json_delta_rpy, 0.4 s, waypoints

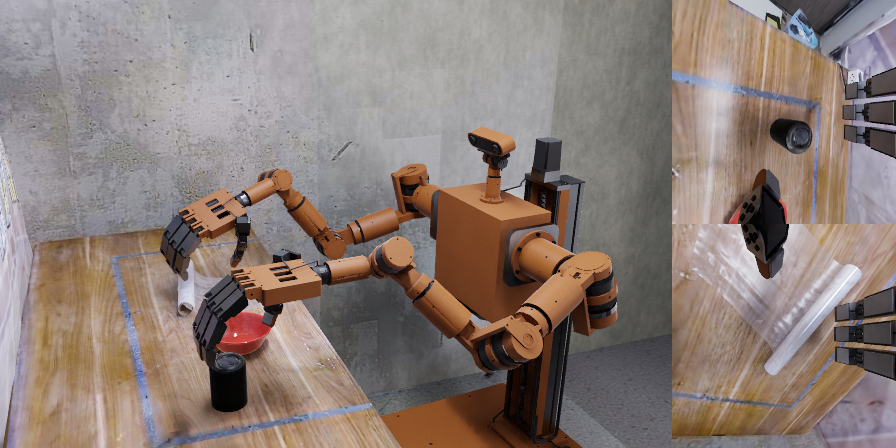R 721 -327 104, -25 -32 -91, -81 59 2, 101, tips -129 -34 145, -207 -150 121, -186 -182 118, -157 -207 106. L 781 228 168, -10 -14 -98, 69 70 -17, 121, tips -132 38 143, -217 178 106, -191 209 105, -162 233 93. Base. Camera 1181 1526 899, -38 -86 -34, -91 41 0

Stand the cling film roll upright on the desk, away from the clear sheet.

{"right": {"position": {"x": 22.1, "y": 5.7, "z": -5.1}, "rotation": {"roll": 0.3, "pitch": 0.3, "yaw": -1.5}, "grip": 0.82, "thumb": {"thumb_x": -0.5, "thumb_y": -2.3, "thumb_z": -1.3}, "index": {"index_x": 7.8, "index_y": 5.2, "index_z": 3.4}, "middle": {"middle_x": 7.8, "middle_y": 5.6, "middle_z": 3.7}, "ring": {"ring_x": 7.3, "ring_y": 5.7, "ring_z": 3.4}}, "left": {"position": {"x": 0.2, "y": -0.1, "z": 0.0}, "rotation": {"roll": 0.0, "pitch": -0.1, "yaw": -0.1}, "thumb": {"thumb_x": -0.1, "thumb_y": -0.3, "thumb_z": 0.1}, "index": {"index_x": 1.0, "index_y": -0.7, "index_z": 0.9}, "middle": {"middle_x": 0.7, "middle_y": -0.6, "middle_z": 0.7}, "ring": {"ring_x": 1.4, "ring_y": -1.2, "ring_z": 1.3}}, "base": {"forward": -0.1, "left": -0.1, "turn_left": 0.0}}
